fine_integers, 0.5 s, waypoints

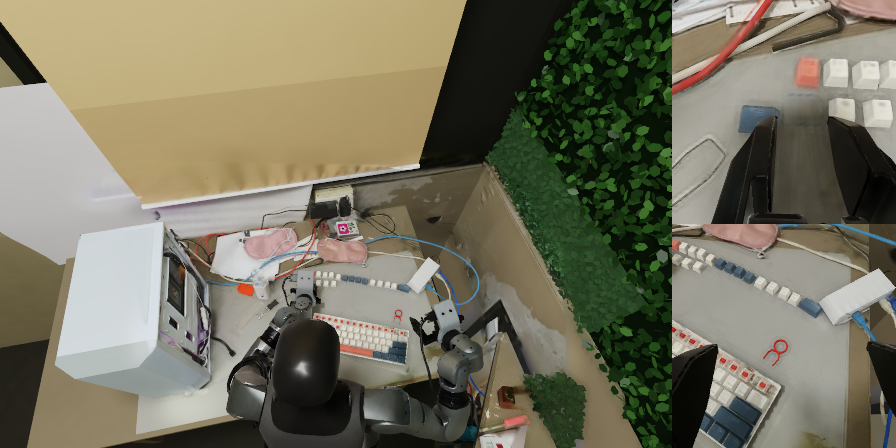R 242 -266 195, 71 36 -60, 42 -91 -5, 82. L 369 70 27, 75 0 -66, 0 -100 0, 29. Camera -83 -43 1145, 52 3 -85, 7 -100 1
24151,-26571,19512,-25621,-5287,-12634,8180,36876,6966,2711,28544,20,13012,2916

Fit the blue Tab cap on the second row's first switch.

24151,-26572,19516,-25622,-5289,-12636,8180,35425,10028,3681,28397,-677,12916,2901
